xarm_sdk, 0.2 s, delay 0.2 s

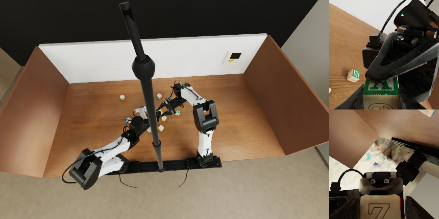R 283 2 210, -33 87 -36, -61 -49 -62, 43. L 274 13 215, 72 -67 -18, -34 -57 74, 30. Camera -171 0 995, 52 -3 -86, -7 -100 0
right.set_servo_cartesian([282.8, 2.1, 209.8, -120.0, 44.1, -1.2])
right.set_gripper_position(361)
left.set_servo_cartesian([274.4, 12.8, 215.1, 103.8, -40.1, 38.3])
left.set_gripper_position(257)

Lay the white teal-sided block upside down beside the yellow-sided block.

right.set_servo_cartesian([301.9, -53.0, 203.8, -122.6, 31.7, -12.0])
right.set_gripper_position(523)
left.set_servo_cartesian([262.4, 21.8, 219.3, 103.3, -41.3, 38.2])
left.set_gripper_position(170)
